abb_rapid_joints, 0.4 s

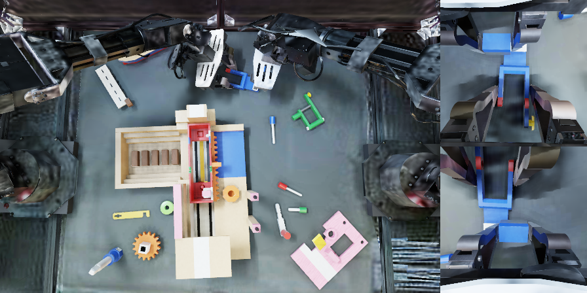R joints -39 29 1 1 58 153, 285 -104 27, 1 1 -100, 98 -20 0, 40. L joints 39 39 -8 -34 43 -108, 276 -29 14, -11 -49 -87, -98 21 1, 45. Camera 0 1 699, 12 0 -99, 1 -100 0
T_ROB_R: MoveAbsJ [-39.1,28.8,1.3,0.6,58.2,152.7], vmax, fine, tool0;
T_ROB_R: g_MoveTo 40.0;
T_ROB_L: MoveAbsJ [38.9,39.3,-7.7,-34.1,43.3,-108.5], vmax, fine, tool0;
T_ROB_L: g_MoveTo 44.5;

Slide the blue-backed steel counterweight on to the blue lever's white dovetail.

T_ROB_R: MoveAbsJ [-38.3,28.9,1.5,0.7,58.4,153.1], vmax, fine, tool0;
T_ROB_R: g_MoveTo 0.0;
T_ROB_L: MoveAbsJ [39.1,39.4,-7.7,-34.2,43.3,-108.5], vmax, fine, tool0;
T_ROB_L: g_MoveTo 0.0;
